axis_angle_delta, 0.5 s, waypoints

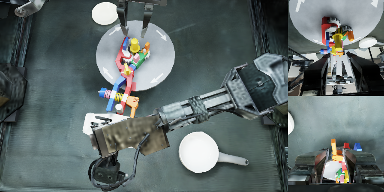R -122 25 164, 33 -8 -94, 24 97 0, 27. L 108 11 206, -55 7 -83, -10 -99 -1, 33. Camera -263 -23 776, 33 1 -95, 2 -100 0

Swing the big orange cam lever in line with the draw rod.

right position: 0.9 -0.5 -3.8; rotation: -0.01 -0.03 1.00 3.8; gripper: 2.6
left position: 0.0 0.0 0.1; rotation: -0.90 -0.44 0.02 0.2; gripper: 3.2
